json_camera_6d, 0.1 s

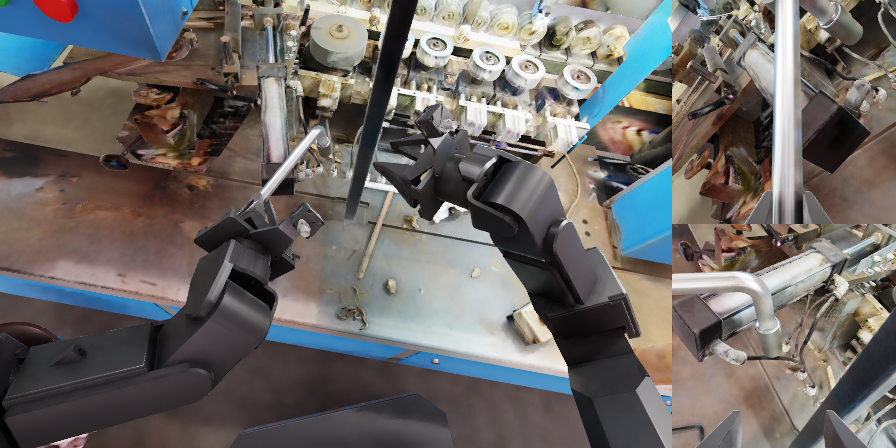R 73 -91 490, -70 -38 61, 61 -76 22, 37. L -100 -26 475, 3 -68 73, 61 59 53, 13. Camera 766, 9 -44 -89
{"right": {"position": [0.073, -0.091, 0.490], "rotation": [-0.378, -0.527, -0.761, 0.609, -0.761, 0.225], "gripper": 0.037}, "left": {"position": [-0.100, -0.026, 0.475], "rotation": [0.795, -0.430, -0.428, 0.606, 0.593, 0.530], "gripper": 0.013}}

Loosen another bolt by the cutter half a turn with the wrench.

{"right": {"position": [0.056, -0.093, 0.485], "rotation": [-0.402, -0.490, -0.773, 0.596, -0.781, 0.186], "gripper": 0.038}, "left": {"position": [-0.097, -0.026, 0.474], "rotation": [0.794, -0.425, -0.436, 0.608, 0.592, 0.529], "gripper": 0.000}}
